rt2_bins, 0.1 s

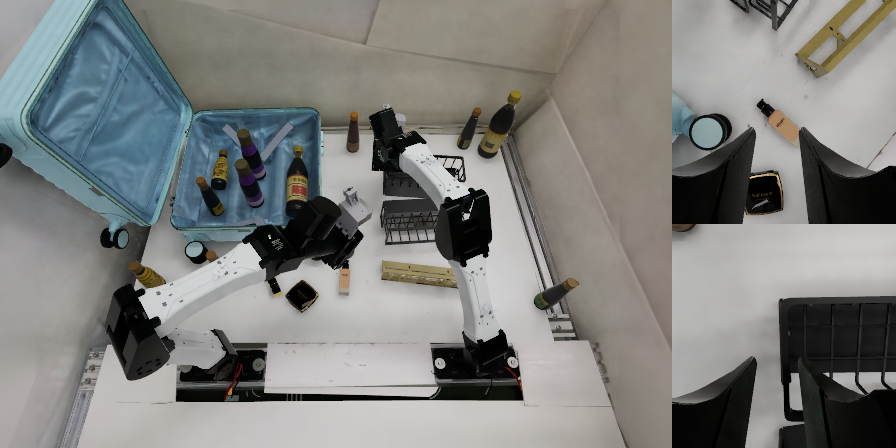R 543 -118 95, 63 -5 -78, -10 -99 -2, 35. L 227 8 193, 45 -61 -65, -80 -60 0, 36. Camera -151 26 953, 50 0 -87, -1 -100 -1

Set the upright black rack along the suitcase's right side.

0 128 128 128 128 128 128 255 128 128 128 128 128 128 159
